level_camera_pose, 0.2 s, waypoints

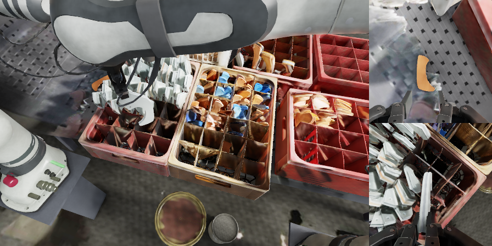R -165 427 363, 0 100 1, 38 1 -93, 12. L -385 576 666, 3 100 1, 69 -2 -72, 44. Camera 718, 0 85 53, 100 0 0
R459607341500600501538501407012 L404644416503600501569498428044

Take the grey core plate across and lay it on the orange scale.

R459600340501600500538500408000 L406640415508600502565496424044
